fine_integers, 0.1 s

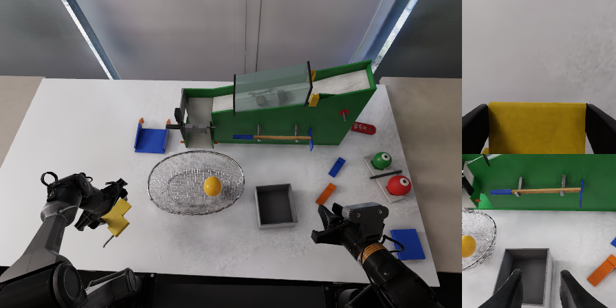R 193 -203 243, 77 33 -55, 25 -95 -21, 31. L 204 379 99, 9 2 -100, 81 -58 6, 80. Camera 3 0 875, 46 5 -89, 6 -100 -2
19303,-20275,24316,-25162,-1775,-12905,3066,20441,37864,9857,27629,14325,1331,7951

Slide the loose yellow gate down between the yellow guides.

19801,-18562,25585,-25068,-1387,-12911,3033,21055,35060,10128,26794,14826,332,6820
